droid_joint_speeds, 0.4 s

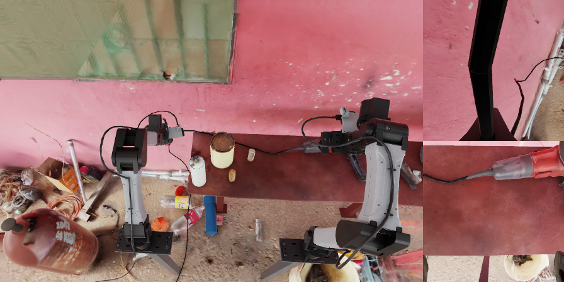R joints -12 77 99 -85 -6 -12, 274 -347 301, 46 2 -89, 3 -100 -1, 98. L joints 2 128 73 9 10 77, 537 300 -17, 68 -16 -71, -73 -25 -64, 4. Camera -184 38 959, 57 4 -82, 5 -100 -1

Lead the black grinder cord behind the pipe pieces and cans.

[0.00, 0.00, 0.00, 0.00, 0.00, 0.00, 0.00, 0.00, 0.00, 0.00, 0.01, 0.00, -0.01, 1.00]
